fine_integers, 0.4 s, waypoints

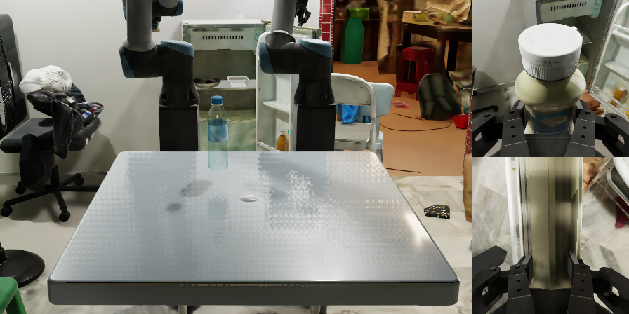R 755 -245 252, -12 19 -98, 41 -89 -22, 36. L 381 383 331, 79 -22 -57, -27 -96 0, 44. Camera -2289 47 562, 95 0 -30, 0 -100 -1
75518,-24544,25236,-28620,-6355,1095,3566,38082,38296,33078,26555,-3611,13879,4354

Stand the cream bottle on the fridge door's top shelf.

75520,-24549,25238,-28614,-6333,1099,28,46982,24119,29738,24832,-7024,12805,415
